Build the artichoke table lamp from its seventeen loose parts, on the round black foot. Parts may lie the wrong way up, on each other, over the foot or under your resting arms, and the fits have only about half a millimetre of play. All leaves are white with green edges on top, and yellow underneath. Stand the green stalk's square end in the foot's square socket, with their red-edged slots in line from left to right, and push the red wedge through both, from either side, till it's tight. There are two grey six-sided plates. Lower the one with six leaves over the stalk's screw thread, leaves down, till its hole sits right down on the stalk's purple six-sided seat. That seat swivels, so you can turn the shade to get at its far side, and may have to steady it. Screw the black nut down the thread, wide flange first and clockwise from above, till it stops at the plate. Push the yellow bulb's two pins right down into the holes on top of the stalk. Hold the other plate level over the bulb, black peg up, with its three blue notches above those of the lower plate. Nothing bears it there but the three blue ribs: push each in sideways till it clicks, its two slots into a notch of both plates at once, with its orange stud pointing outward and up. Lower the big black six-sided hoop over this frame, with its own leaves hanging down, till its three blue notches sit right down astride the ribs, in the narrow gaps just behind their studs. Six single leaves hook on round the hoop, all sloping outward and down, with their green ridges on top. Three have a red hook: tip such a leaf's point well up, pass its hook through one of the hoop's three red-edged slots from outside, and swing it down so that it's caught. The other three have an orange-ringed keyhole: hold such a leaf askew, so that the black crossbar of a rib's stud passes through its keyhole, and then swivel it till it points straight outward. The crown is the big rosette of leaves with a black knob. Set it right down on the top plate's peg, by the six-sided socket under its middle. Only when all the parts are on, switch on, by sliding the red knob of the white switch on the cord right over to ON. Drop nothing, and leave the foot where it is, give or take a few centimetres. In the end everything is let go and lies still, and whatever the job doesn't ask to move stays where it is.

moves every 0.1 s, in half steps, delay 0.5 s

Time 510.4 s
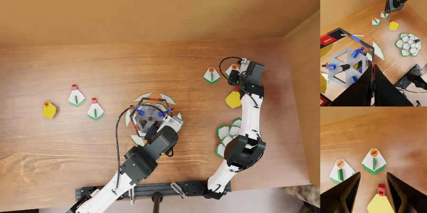C583 R599762322509587548598500481056 L511709254536583543582494443004

L481512506506494508497
L483512507506494508497
L482512509506494508497
L482512509506494508497
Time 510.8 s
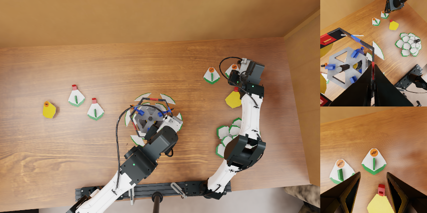C583 R599762322509587548598500481056 L511710254536583543582494443004

L482512509505494510497
L483512507505494510497
L483512507506494508497
L482512509506494508497
L482512509505494510497
L482512509505494510497
L482512509506494508497
L482512509506494508497
L483512507505494510497
L483512507505494510497
L482512509506494508497
L482512509506494508497
L482512509505494510497
L483512507505494510497
L482512509506494508497
L482512509506494508497
L480530508507494511497
L481546506508492513497
L475560506509492516497
L471562509511490517497
L472554507509490516497
L472546507510492514497
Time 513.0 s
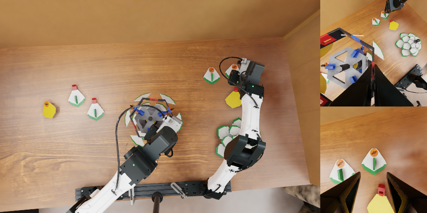C583 R599762322509587548598500481056 L511710254536583543582494443004

L475540506509492511497
L475538506507492511497
L477536505507494511497
L479536505507494511497
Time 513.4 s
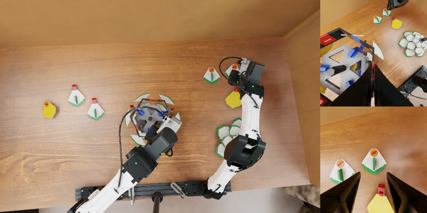C583 R599762322509587548598500481056 L510718255533583545583498444004

L477536505505494510497
L480534504505494510497
L480530504505494510497
L480530504505494510497
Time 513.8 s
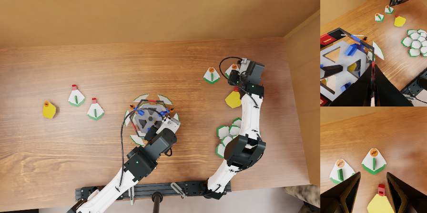C583 R599762322509587548598500481056 L510723255532582547583499444004

L480530504505494510497
L480530504505494510497
L480524504506494508497
L480522504505494510497
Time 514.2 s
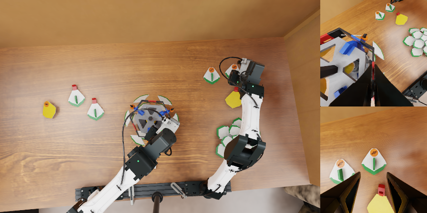C583 R599762322509587548598500481056 L510726255532583547583499445004

L480522504505494510497
L480522504505494510497
L480522504505494510497
L480522504502494511497
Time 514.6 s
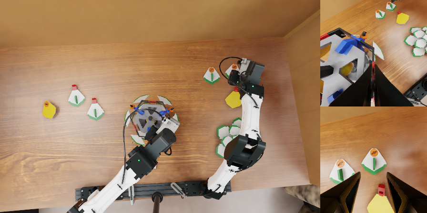C583 R599762322509587548598500481056 L510728255532582547583499445004

L480522504502494511497
L480522504502494511497
L480522504505494510497
L480522504505494510497
